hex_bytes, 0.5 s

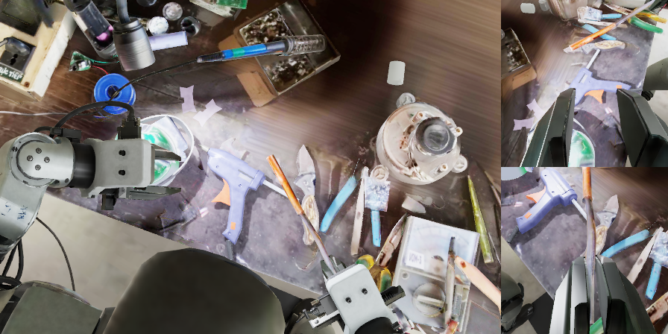R 100 920 16, -38 58 72, 89 0 46, 5. L -92 847 120, 81 59 0, -3 4 -100, 31. Camera 1017, 0 99 15, 100 0 0

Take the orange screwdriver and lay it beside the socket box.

90F76C873A7B7FE643FFF86986392F5BF69F9ABA12
